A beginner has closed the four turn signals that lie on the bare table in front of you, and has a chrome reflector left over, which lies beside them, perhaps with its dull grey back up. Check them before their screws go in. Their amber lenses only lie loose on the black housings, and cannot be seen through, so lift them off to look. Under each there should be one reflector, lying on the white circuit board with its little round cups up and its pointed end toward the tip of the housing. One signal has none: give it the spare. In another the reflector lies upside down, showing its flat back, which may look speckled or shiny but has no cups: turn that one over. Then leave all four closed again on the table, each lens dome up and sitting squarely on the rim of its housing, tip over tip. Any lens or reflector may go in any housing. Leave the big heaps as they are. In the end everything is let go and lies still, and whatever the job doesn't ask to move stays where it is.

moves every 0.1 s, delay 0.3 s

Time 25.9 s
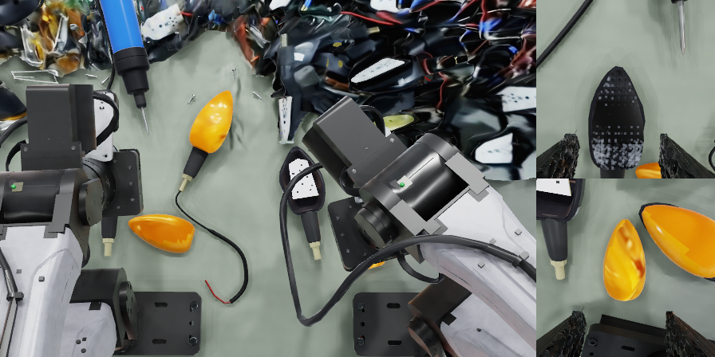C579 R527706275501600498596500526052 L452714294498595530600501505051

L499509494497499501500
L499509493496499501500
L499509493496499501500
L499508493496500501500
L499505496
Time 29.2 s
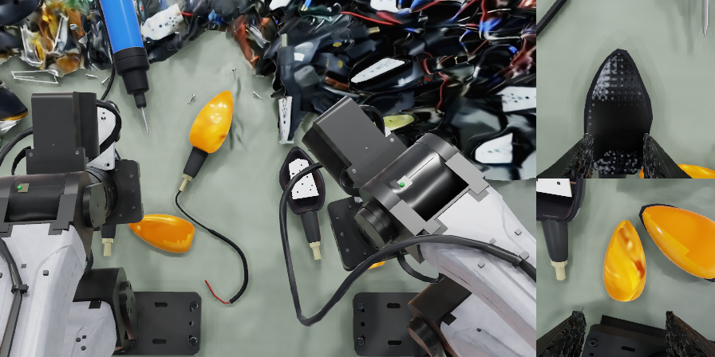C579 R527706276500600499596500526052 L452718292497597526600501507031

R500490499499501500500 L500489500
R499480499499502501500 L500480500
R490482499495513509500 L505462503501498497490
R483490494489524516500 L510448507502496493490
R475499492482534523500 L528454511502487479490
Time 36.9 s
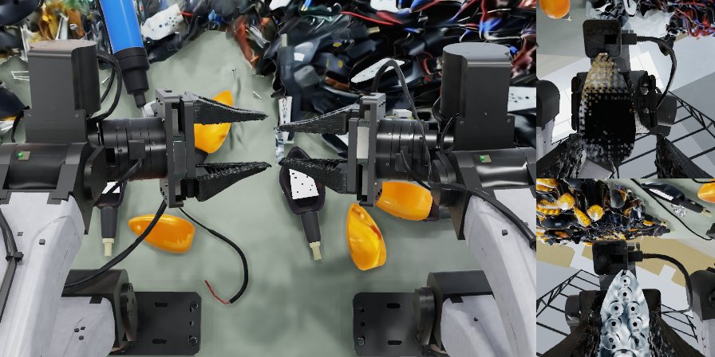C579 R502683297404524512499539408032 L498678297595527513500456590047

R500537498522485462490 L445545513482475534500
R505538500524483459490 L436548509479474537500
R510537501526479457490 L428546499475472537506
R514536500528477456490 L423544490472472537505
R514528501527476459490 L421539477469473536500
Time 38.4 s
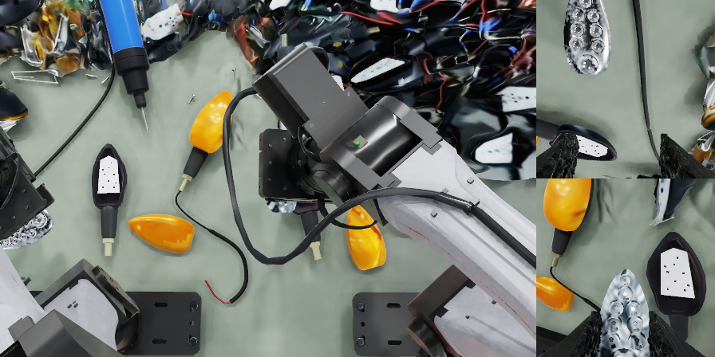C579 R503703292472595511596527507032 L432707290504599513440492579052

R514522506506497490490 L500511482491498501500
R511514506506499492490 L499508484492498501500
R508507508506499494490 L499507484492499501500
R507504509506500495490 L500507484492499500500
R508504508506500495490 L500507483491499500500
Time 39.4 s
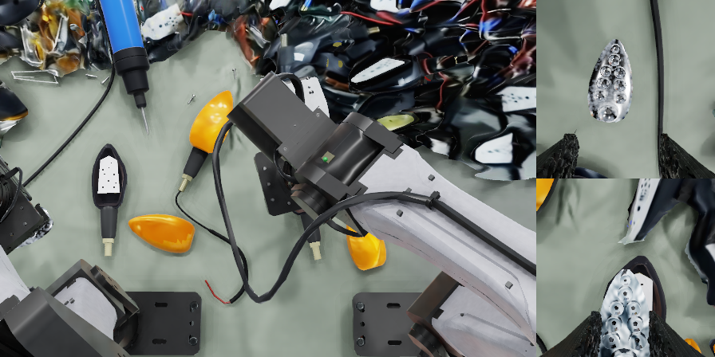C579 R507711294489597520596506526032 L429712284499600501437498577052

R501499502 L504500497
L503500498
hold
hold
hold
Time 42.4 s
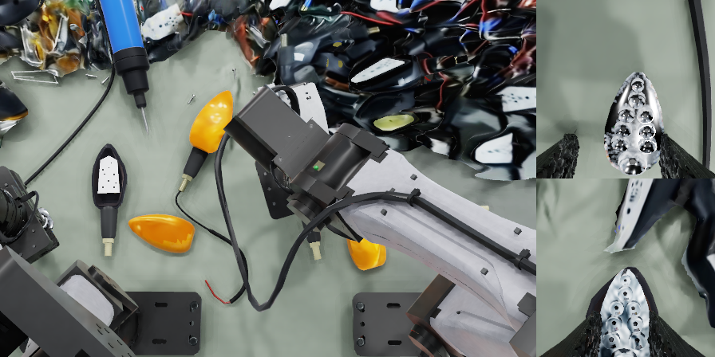C579 R508716295493597524596500528032 L430723279502600496446504584052

L494499507503501502500
L494499507503501502500
L494499507503501502500
L494499507503501502500
L494499507503501502500
R501500499500500500514 L494495507503502502500
R501500499500500500508 L494491507503502502500
R500500500500500500505 L494491507503502502500
R500499500 L494492507503502502500
L493492508503501503500
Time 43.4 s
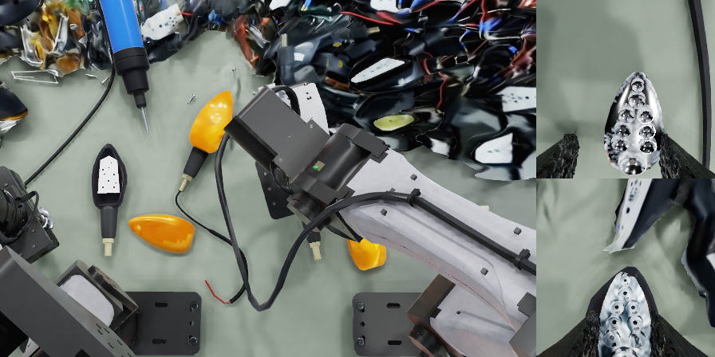C579 R508716295493597524596500528038 L430723279502600496446504584052

L493492508504501503500
R500489501 L492494509504501503500
R500479501 L491496510504502504500
R509469493497501500500 L491498509504502503500
R517461487494501499500 L492500509504502503500
R532471471488501497516 L492500508504501503500
R543484456482500494516 L493501508503501503500
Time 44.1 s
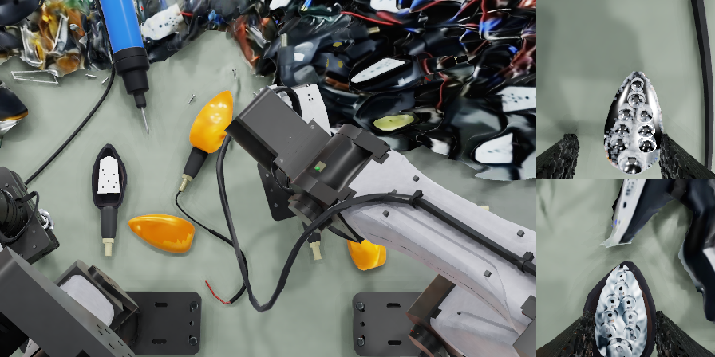C579 R509715295494597524596499528040 L430722279502600496446505584052

R545496444477498494509 L493501508503501503500
R542502438474496495500 L493501508503501503500
R530514450479496497500 L493501508503501503500
R517520465485497499500 L493501508503501503500
R508519477490497500500 L494501507503501502500
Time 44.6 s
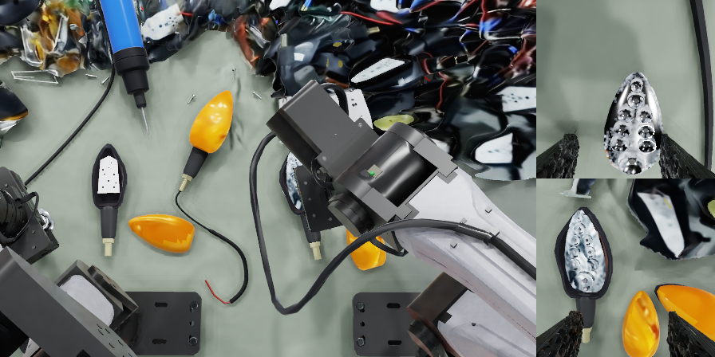C579 R521706287498599515597498524055 L430722279502600496446505584052

R503514485493498501500 L496500505
R499507492495499502500 L497500503
R496503496497499503500 L499500501
R496501497497499503500 L500500501
R496501497497499503500 L500500500
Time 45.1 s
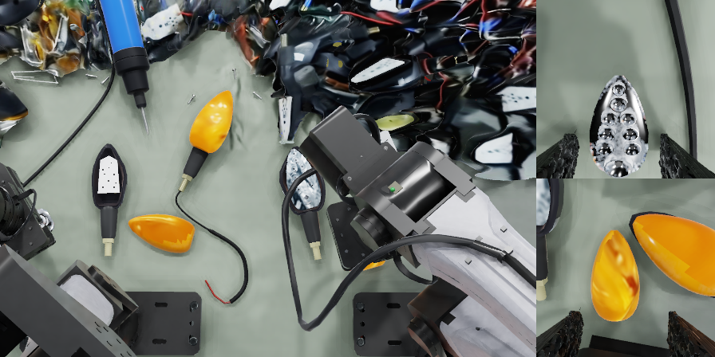C579 R529712276504600501597496526055 L428723281500600498447502585052

R496501496497499503500
R496501496497499503500
R497501497497499502500
R498501498
hold
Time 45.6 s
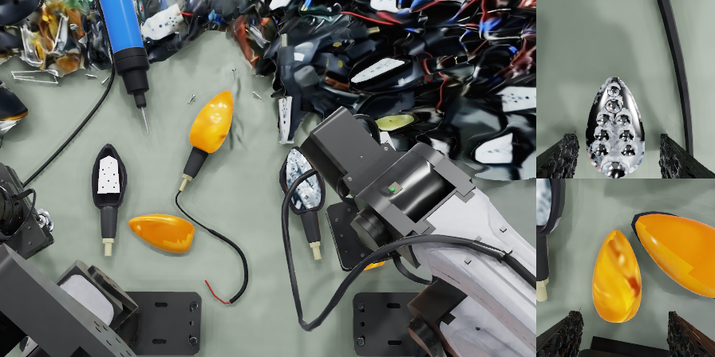C579 R528712276503600501597497526055 L428723281499600498447501585052

hold
hold
hold
hold
L501499500500500500472
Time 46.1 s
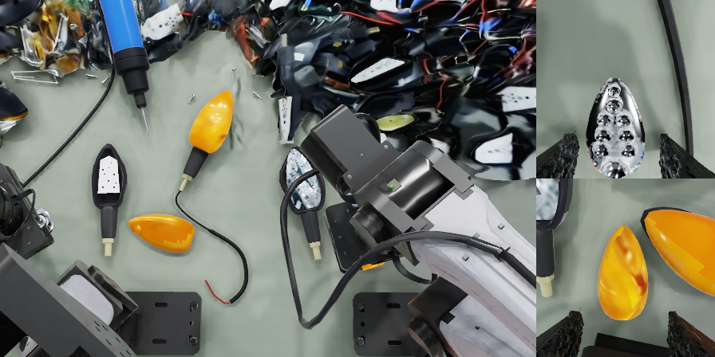C579 R527712276501600498596499527055 L428723281499600498447501585052

L501499500500500500472
L501499500500500500485
L501499500500500500492
L501499500500500500492
L501499500500500500492
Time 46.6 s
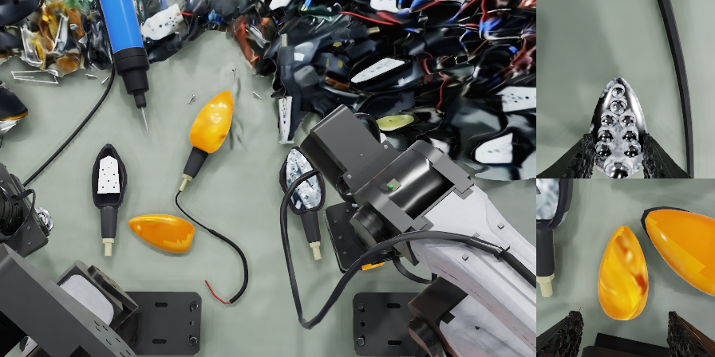C579 R527712276501600498596499527055 L428723281499600498447501585032

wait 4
R497508503502500502500 L500488500
R493516506503500503500 L501476500
R495521504 L503459503500508500490
R497521502501500501500 L506450505500515499490
R498516500501500500500 L515461505498530498490
R499511499500500500500 L522475504496542497490
R499507499 L527490504494550497490
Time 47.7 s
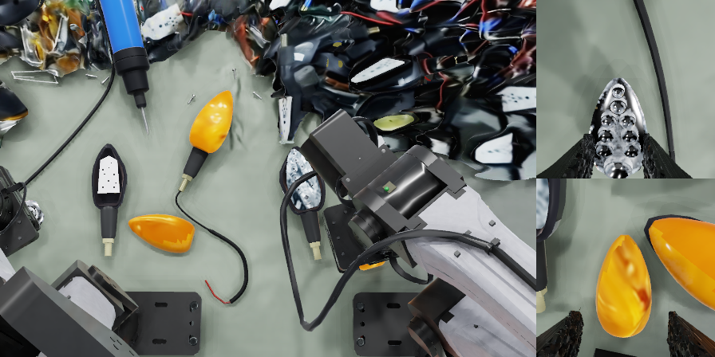C579 R527717276501600499596500527055 L426715283497600501449498586032

R499504499 L525494507496553498490
R500502498 L522494510498554499490
R500502498 L520494511499555499490
R500502497 L520494511499556499490
R500502497 L520495511499556499490
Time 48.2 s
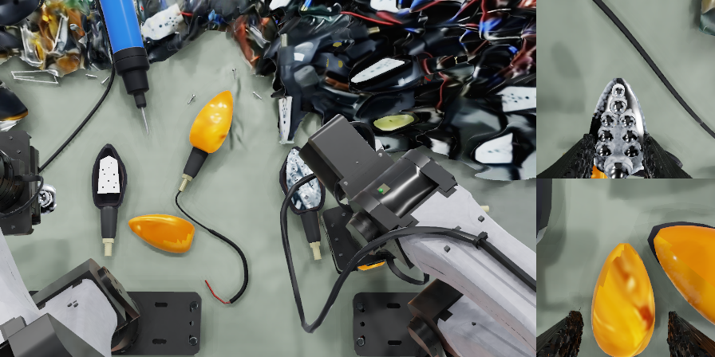C579 R527720276501600499596500527055 L434706287498600500499500600032

R500501498 L522496510499557499490
R500500499 L522497509499556500490
L523497508499556500490
L523496508499556500490
L521499510500555500490
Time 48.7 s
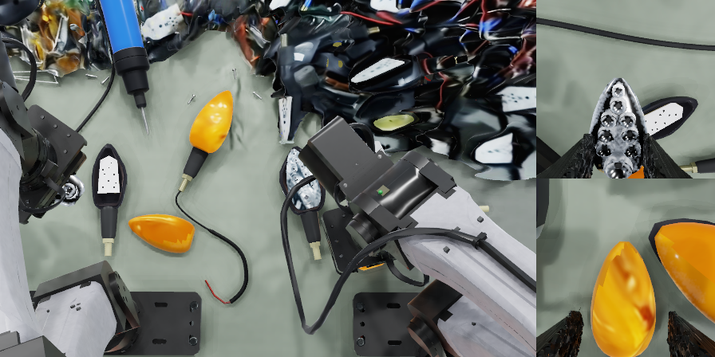C579 R527721276501600499596499526055 L442705291498600501563501577032

L519502512501554501490
L514513511502539500490
L509522511503525500490
L504525506501512500490
L502525500499507500490
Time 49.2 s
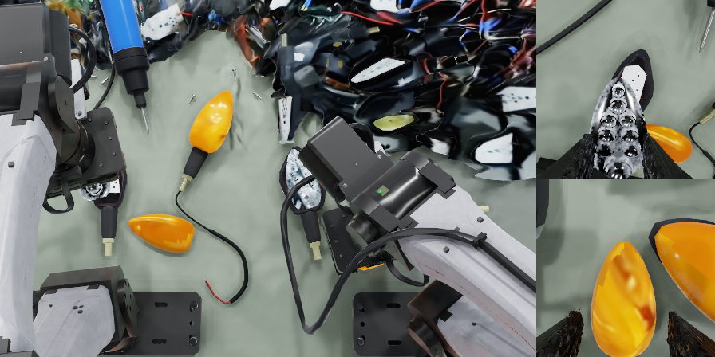C579 R527721276501600499596499526055 L450704294499600501598501522032

L501516502500504500490
L501510504501503500490
L501507504
L501507503
L501507503
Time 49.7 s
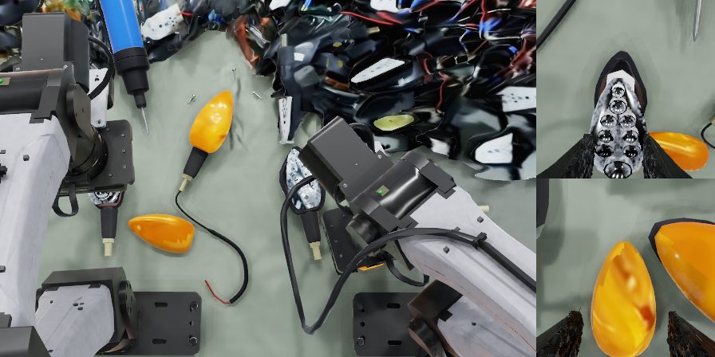C579 R527721276501600499596499526055 L452710294499600500600501508032

L501507503
L501506502
L501504502
L501502501
hold
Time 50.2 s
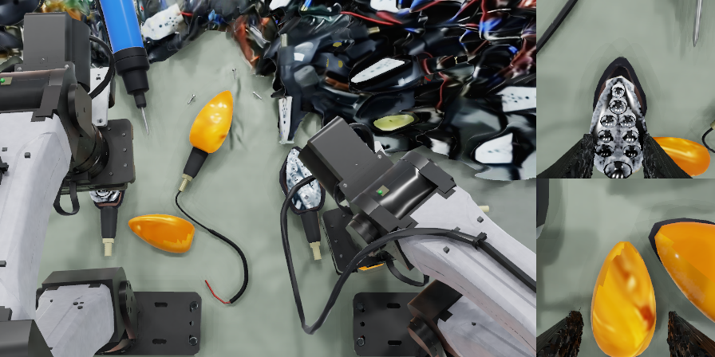C579 R527721276501600499596499526055 L452711294499600501600501508032

hold
hold
hold
R500500500500500500480 L499505501500499500490
R500500500500500500480 L498509503501498499490
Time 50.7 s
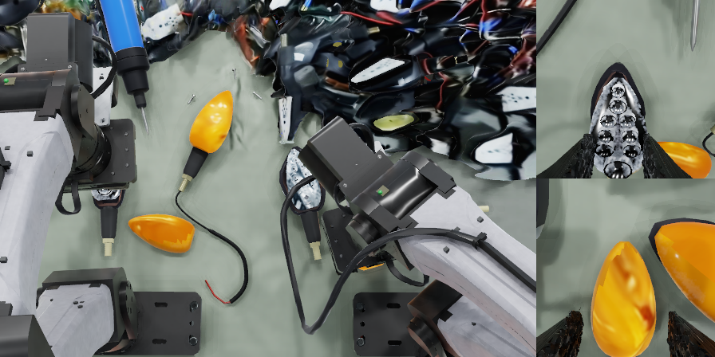C579 R527721276501600499596499526055 L452712295499600501600501506032

R500500500500500500489 L498512502
L498511502
L498508502
L498505501500498500490
R500490500500500500506 L498502501
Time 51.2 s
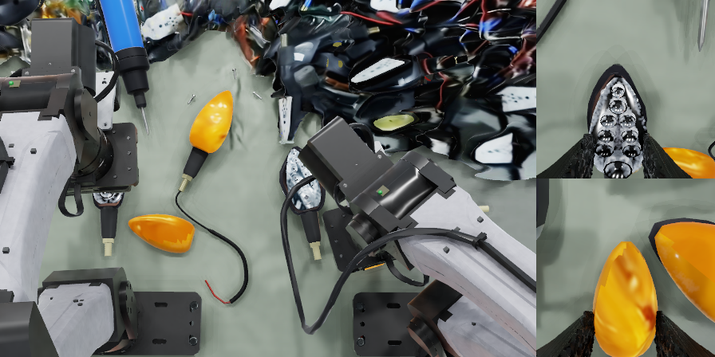C579 R527721276501600499596499526040 L452715294499600501600501506032

R500479500 L498501501
R493461506 L498500502
R486446513 L498500501
R474450521 L498499501
R469464523497500498500 L498499501
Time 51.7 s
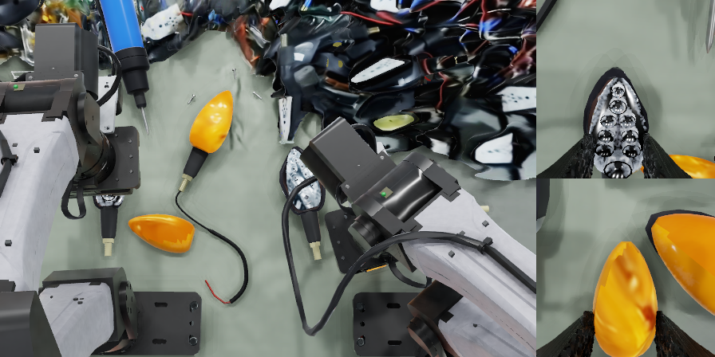C579 R527718276501600499596500526040 L452717294499600500600501506032

R471480520496501496500 L498499501
R473488519497502497500
R480490514
R484491512
R491494507
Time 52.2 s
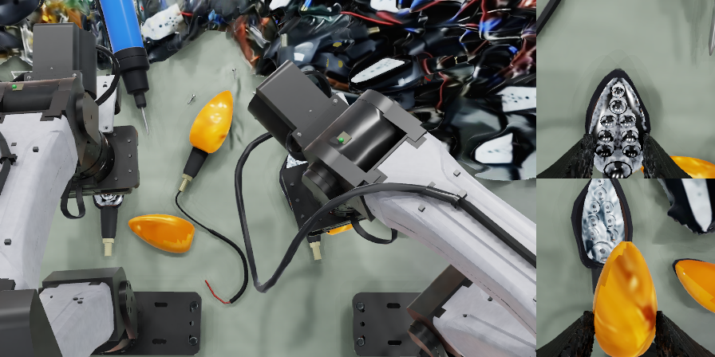C579 R515703284500600499596500528040 L452717294499600500600501507032

R495496504
R497496503
R497497503
R497497503
R497497503
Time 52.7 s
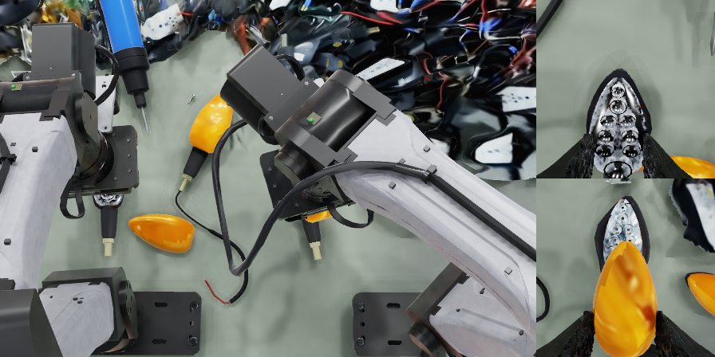C579 R511702287500600499596500527040 L452717294499600500600501507032

R498497503
R499498502
hold
hold
hold
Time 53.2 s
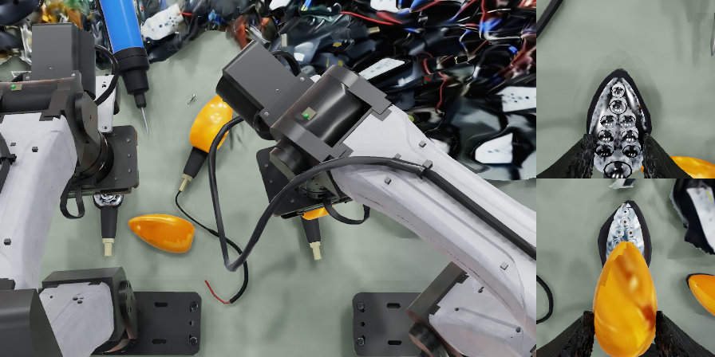C579 R510701288500600499596500527040 L452717294499600500600501507032

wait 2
R496507511501500501500
R491515522503499503500 L500499502
R491525524503500503500 L500499502
R492530524504499503500 L500499502
R496527514503499502500 L500500501501500500514
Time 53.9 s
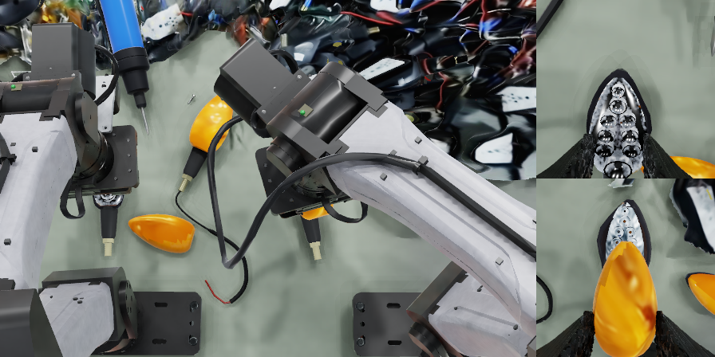C579 R510702288502600498596499526040 L452717294499600500600501507032

R501525506 L500500500500500500508
R502519502
R502517502501499501500
R502516502
R502516501
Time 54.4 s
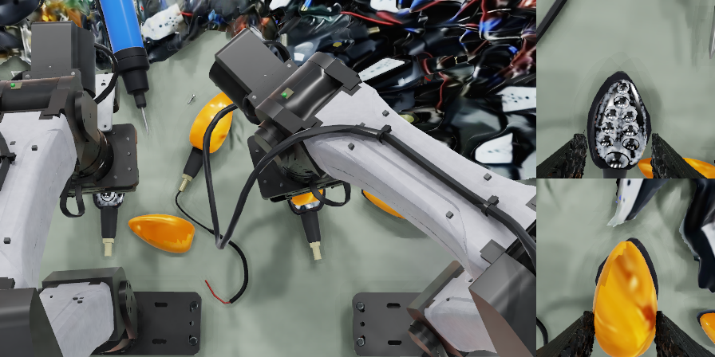C579 R508710293501600499597499525040 L451717295499600501600501507041

R503514500 L500489500
R504513500 L501477500
R504511500500499500500 L507470496500490500500
R504511500 L514469488499480500500
R504510501 L521481476497466500508
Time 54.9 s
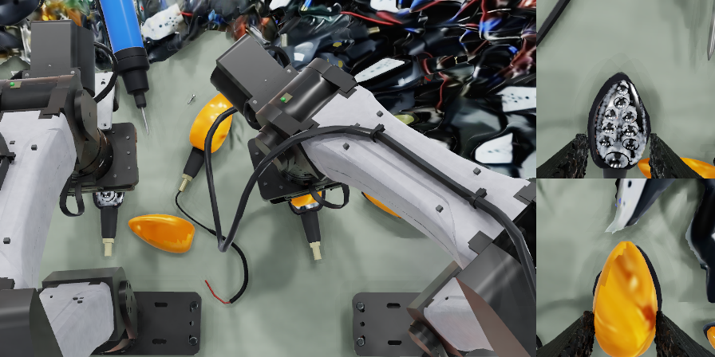C579 R508713293501600499597499525040 L451715296499600501600501507039

R504509502 L524491470495456499508
R504508501 L523497468495448499512
R504507501 L521501467495443499507
R503507500 L518504465495441500505
R503507500 L515506462494440500500
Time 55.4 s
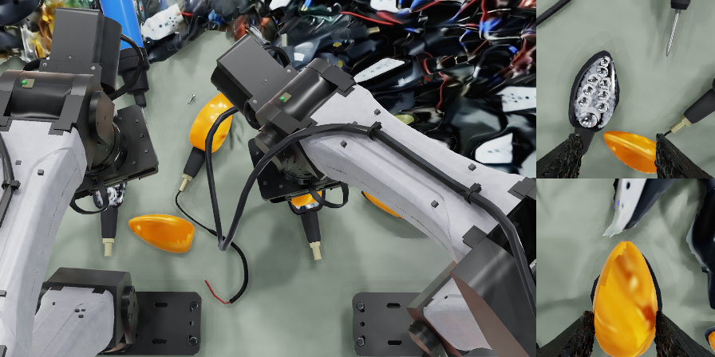C579 R508714293501600499597499525040 L458706295499600505593499536048

R503506500 L511506465495439500500
R502504500 L508506468495439499500
R501502501 L504515474496453500500
L501524479496468500500
L497526482495483502500
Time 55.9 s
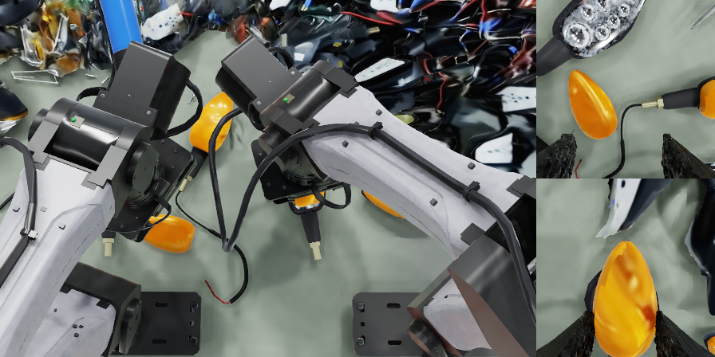C579 R509715293501600499597499526040 L468705287500600505551496586054

L497521487497492501500
L498513492
L499510493
L499507494
L499507494
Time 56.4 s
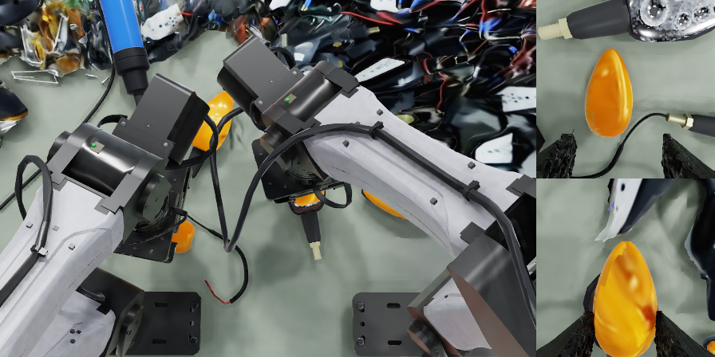C579 R509715294501600499597499526040 L469711282499600500520500598054

L498507493
L498507492
L499505493
L500502497
hold
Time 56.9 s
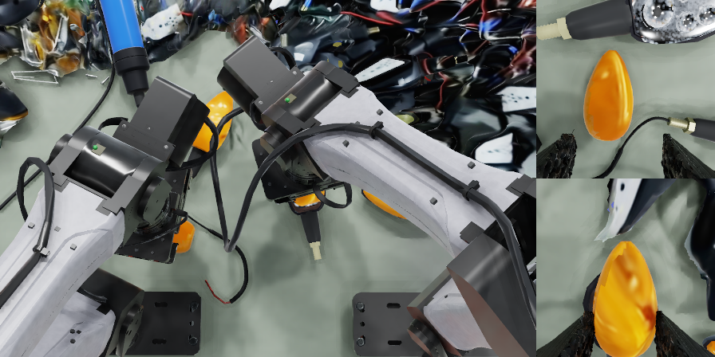C579 R509716294501600499597499526040 L469713281499600500519500598054

hold
hold
R500500499499500500515 L502508501501505500500
R500500499499500500515 L504516503502509499500
R500500499500500500509 L503520501502509499500
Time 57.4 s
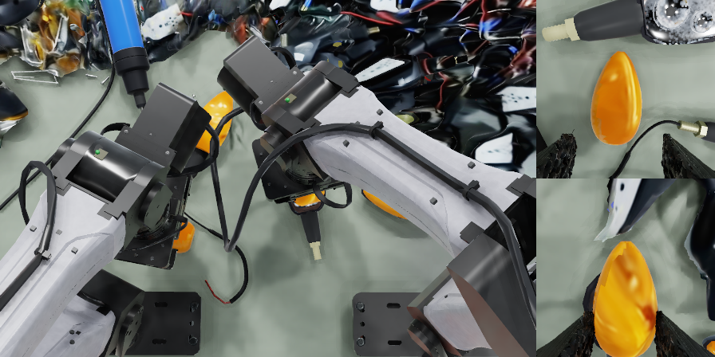C579 R509716294501600499597499526040 L469713280499600500520501598055

L502519502501507500500
L501515501500505500500
L500511500499503501500
R499490500 L499507500499503501500
R499482500 L500503501
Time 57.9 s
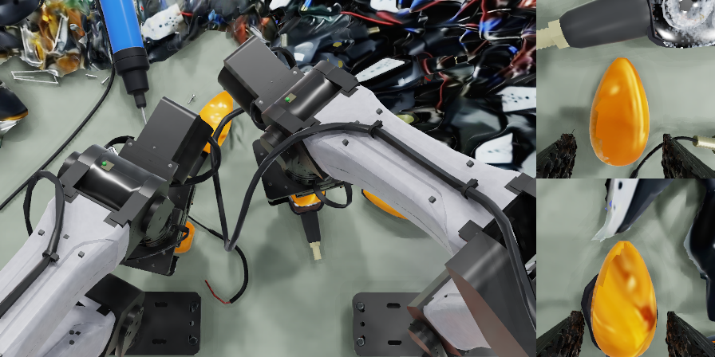C579 R509716294501600499597499526053 L469719280500600501524499597055

R499466500
R497450502
R496440503
R500440500
R504450495
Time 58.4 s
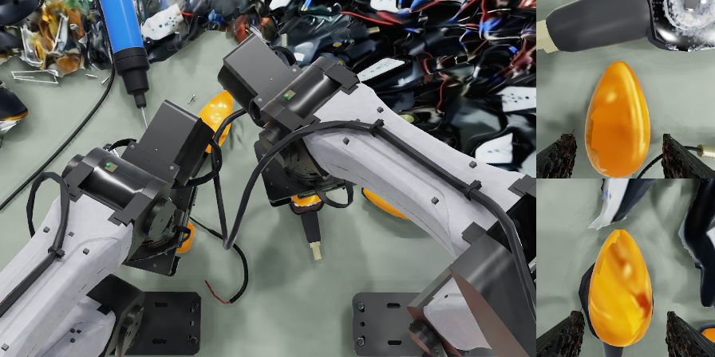C579 R510712293502600497597498526053 L469721280500600501525499597055

R506458493
R506468493
R505474495
R504480497
R502484498
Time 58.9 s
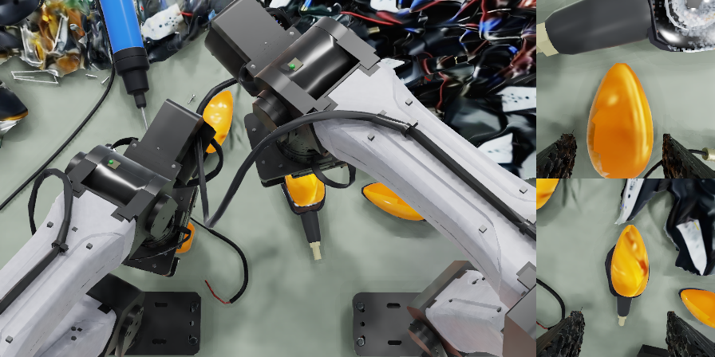C579 R508695295501600499597500526053 L469722279499600499527501596055

R501486500
R500486501
R500487502503500502500
R499486502503500502500
R499489502503500502500
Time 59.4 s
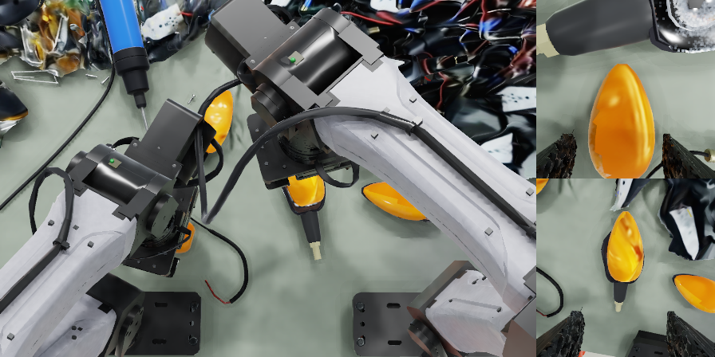C579 R509693293503600496597498526053 L469722279499600499527502596055

R500493501
hold
hold
hold
hold
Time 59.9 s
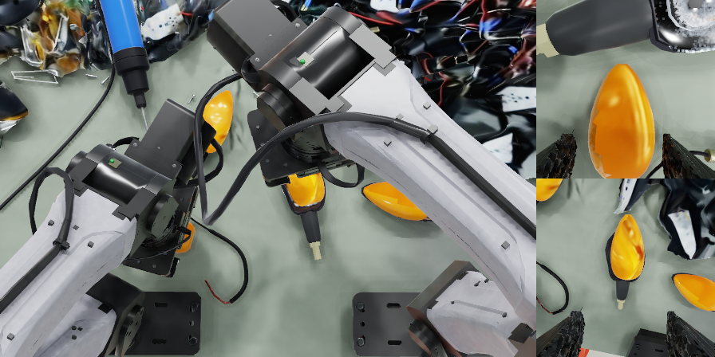C579 R509690293501600499597500526053 L469722279499600499527502596055

hold
L500500501500500500480
L500500501501500500480
L500489501501500500489
L500478501501500500495
L497463502500506500495
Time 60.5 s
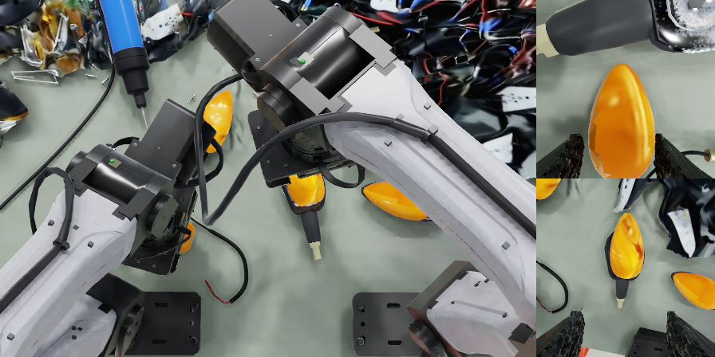C579 R509689293501600498597500526053 L469722279499600499527502596043

L491455499498512502495
L482463497496525503505
L476475496495536505500
L473488495494545505500
L475492497495551504500
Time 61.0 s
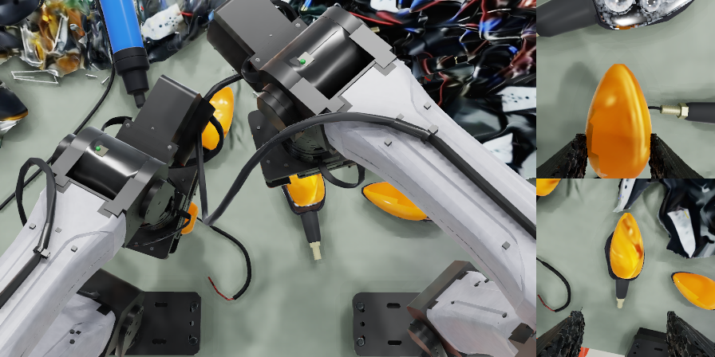C579 R509689293501600498597500526053 L470710285501600505534495594040

L475493499496554503500
L476493501496556502500
L478494500496554502500
L480494500497551501500
L484495498497544501500
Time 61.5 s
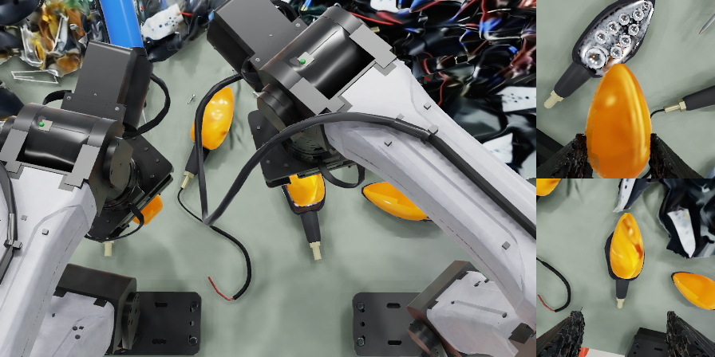C579 R509689293501600498597500526053 L461704287499600504574498567040

L486496497497537501500
L491497496497528501500
L493498495497520500500
L495499495497513500500
L497499495497507500500
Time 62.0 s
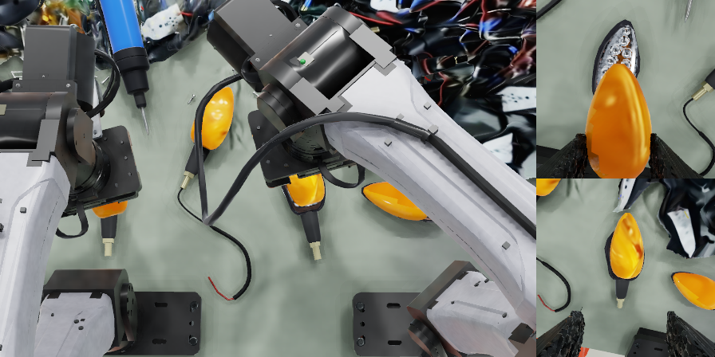C579 R509689293501600498597500526053 L454702289499600503598500522040

L498499495498504500500
L499499495
L499499495
L499499495
L499499497
